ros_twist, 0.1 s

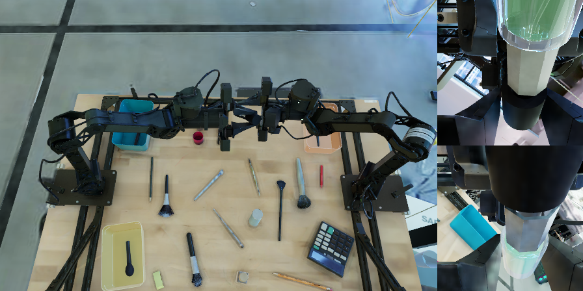R 180 -28 266, 5 100 -4, 62 0 79, 29. L 125 -60 308, 6 -100 -4, 61 0 79, 29. Camera -297 22 1046, 41 1 -91, 2 -100 0

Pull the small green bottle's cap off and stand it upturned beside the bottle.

right_twist: {linear: {x: 0.013, y: -0.009, z: -0.011}, angular: {x: 0.00, y: 0.00, z: 0.00}}
right_gripper: {position: 0.000}
left_twist: {linear: {x: -0.009, y: 0.002, z: 0.007}, angular: {x: 0.00, y: 0.00, z: 0.00}}
left_gripper: {position: 0.000}
